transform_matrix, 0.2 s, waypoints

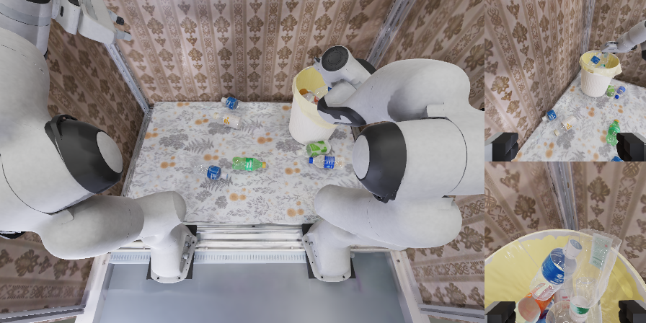R 516 -351 352, 52 -41 -75, -73 -67 -15, 77. L 478 355 600, 34 -66 -66, -89 -46 1, 77. Camera -169 6 952, 49 2 -87, 0 -100 -3
right matrix: 0.438 -0.732 0.522 0.516 -0.627 -0.665 -0.405 -0.351 0.644 -0.150 -0.750 0.352; gripper: 0.077
left matrix: 0.311 -0.887 0.342 0.478 -0.587 -0.462 -0.664 0.355 0.747 0.006 -0.665 0.600; gripper: 0.077

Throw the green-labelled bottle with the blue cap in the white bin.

right matrix: 0.438 -0.732 0.522 0.516 -0.627 -0.665 -0.405 -0.351 0.643 -0.150 -0.751 0.351; gripper: 0.078
left gripper: 0.078
